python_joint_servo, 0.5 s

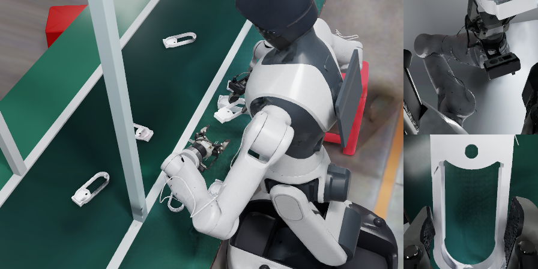R joints -123 -52 101 -138 -50 -43 58, 219 -172 168, 25 58 -77, 91 -42 -3, 62. L joints 62 -43 -32 -99 -85 46 -39, 232 19 200, -24 -95 -20, 93 -28 24, 87. Camera -171 1147 1670, 24 -58 -78, -92 -38 0
right.servo_j([-2.152, -0.903, 1.767, -2.415, -0.875, -0.749, 1.007])
right.gripper.move(0.062)
left.servo_j([1.085, -0.747, -0.566, -1.721, -1.477, 0.801, -0.675])
left.gripper.move(0.087)

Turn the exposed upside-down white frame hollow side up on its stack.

right.servo_j([-1.869, -0.665, 1.534, -2.407, -0.702, -0.777, 1.042])
right.gripper.move(0.020)
left.servo_j([1.143, -0.716, -0.559, -1.832, -1.918, 0.756, -0.305])
left.gripper.move(0.088)
